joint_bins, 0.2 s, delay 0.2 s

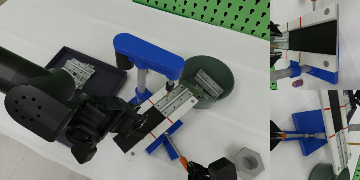R joints 12 -45 11 -123 -23 42 28, 405 -183 119, 49 59 -64, 77 -64 -1, 0. L joints -91 37 -112 -120 -58 -8 -57, 449 7 218, 60 -25 -76, 38 92 0, 28. Camera 216 -96 772, 46 23 -86, 45 -89 0

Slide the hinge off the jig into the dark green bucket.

119 133 133 135 128 117 134 0 127 150 130 113 125 118 130 240
